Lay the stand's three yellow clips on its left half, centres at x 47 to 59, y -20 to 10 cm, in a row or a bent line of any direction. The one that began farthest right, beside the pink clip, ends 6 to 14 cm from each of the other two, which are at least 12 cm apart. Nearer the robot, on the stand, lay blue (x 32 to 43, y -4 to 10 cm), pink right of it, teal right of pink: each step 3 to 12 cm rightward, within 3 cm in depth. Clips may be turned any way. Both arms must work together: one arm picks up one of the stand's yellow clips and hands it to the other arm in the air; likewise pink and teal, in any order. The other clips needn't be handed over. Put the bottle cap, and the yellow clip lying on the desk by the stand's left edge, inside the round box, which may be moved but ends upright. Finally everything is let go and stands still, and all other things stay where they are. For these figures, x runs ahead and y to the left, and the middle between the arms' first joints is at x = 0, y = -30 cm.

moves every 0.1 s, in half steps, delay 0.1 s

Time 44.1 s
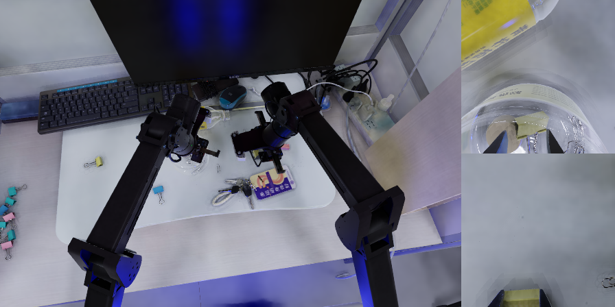C566 R513683337465594497472492596024 L470679337509596528595500469029

R516434502506502501500 L493414481515500494500
R512452500 L483424467513490496517
R508474499 L473444453509482497517
R504492499 L462474448502468498510
R504494499 L456492445500460498500
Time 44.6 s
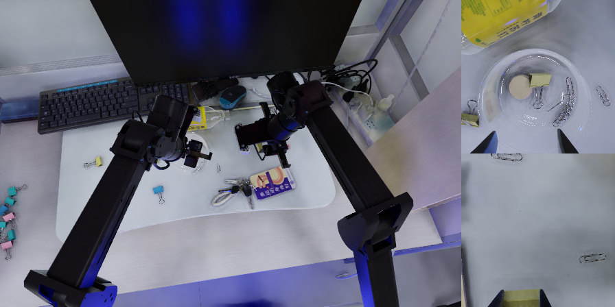C566 R515675337465594499472490596024 L466664327508593536598500479045

R502496500 L471500465500472498500
R502496500 L469500467500470498500
R502494502 L462506456500464500500
R502494502 L456516447498458502500
R502494502 L462520458498460500500
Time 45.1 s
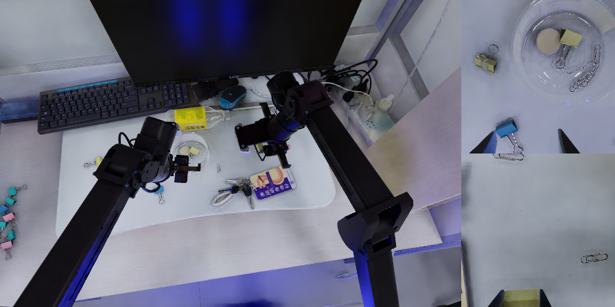C566 R515676337465594499472491596024 L457666316498594534600500505045

R502494500 L474520474500470500500
R502496500 L481520481500476500500
R502496500 L482520485500480500500
R502496500 L484520487500482500500
R502496500 L487516490500484500500
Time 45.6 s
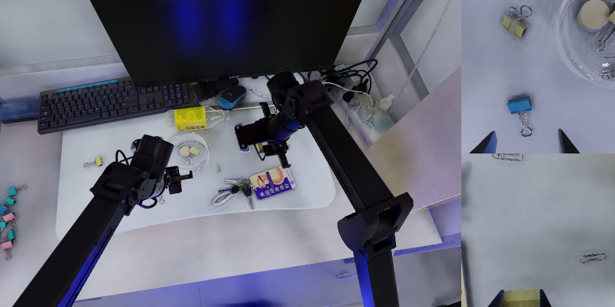C566 R515675337465594499472491596024 L453672310492594532597500524045

R502496500 L489512492502488500500
R502494502 L491508495500490500500
R502494502 L491508495500492502500
R502494502 L491510493500490502500
R502496500 L489514492500490502500
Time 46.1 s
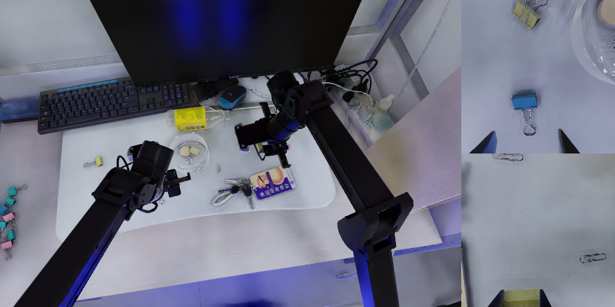C566 R515675337465594499472490596024 L452675308490595531595500531045

R502496500 L491508495500492500500
R502496500 L494502497
R502494502
R502494502
R502494502
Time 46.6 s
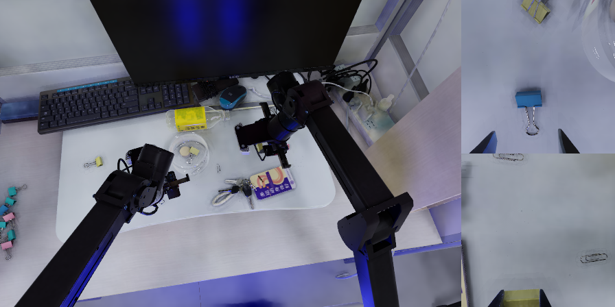C566 R515675337465594499472490596024 L451676308489595531594499534045

R502496500
R502496500
R502498500
R502498500
R502496502
R502494502
R502494502
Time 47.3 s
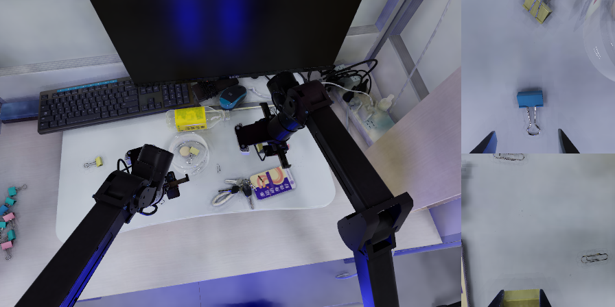C566 R515676337465594499472491596024 L451675308489595531594500534045

R502496502
R502494502
R502494502 L495518507
R502496502 L492536515500496502500
R502496500 L493546521
R502496500 L495548519
R502496500 L495540517
R502496502 L498536516
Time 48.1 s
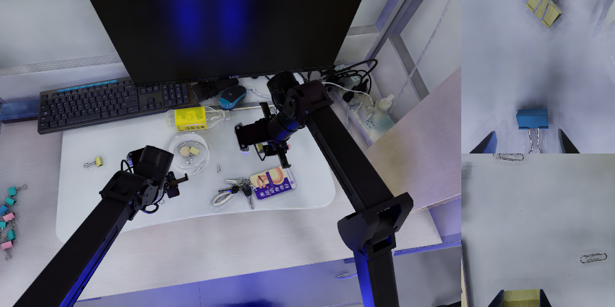C566 R515675337465594499472491596024 L449684310487594530593501537045

R502496502 L500522510500500498494
R502496502 L501512506500500498494
R502496502 L504506503500502498488
R502496502 L504506501500502500488
R502496502 L504504501500502500488
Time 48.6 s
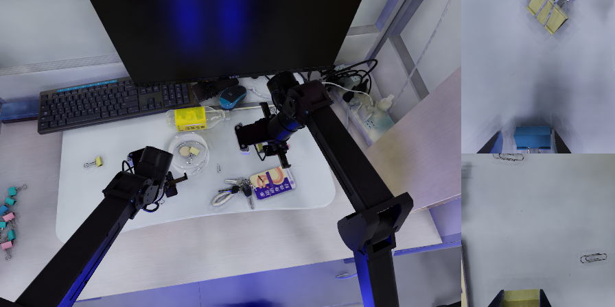C566 R515675337465594499472491596024 L448687312487594531593500537031

R502496502 L504502503500502500488
R502496502 L504502501498502500488
R502496502 L502502500498502500488
R502496502 L502502500500502500494
R502496500 L504504501500502500494
